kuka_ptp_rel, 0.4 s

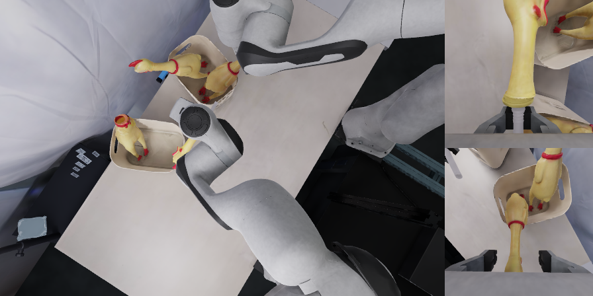R joints -10 5 25 -121 -8 118 6, 520 -188 301, -9 -11 -99, 84 -54 -2, 57. L joints -29 9 3 -131 -13 148 -64, 492 46 221, 8 -16 -98, 100 5 7, 11. Camera 363 153 1092, 4 -8 -100, -84 -54 1

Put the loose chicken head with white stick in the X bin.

R: PTP_REL {A1 0.02, A2 0.03, A3 0.00, A4 0.01, A5 -0.09, A6 0.05, A7 0.03}
R: GRIP(56.4)
L: PTP_REL {A1 3.74, A2 0.82, A3 -1.18, A4 2.32, A5 -9.38, A6 -0.07, A7 9.66}
L: GRIP(0.0)
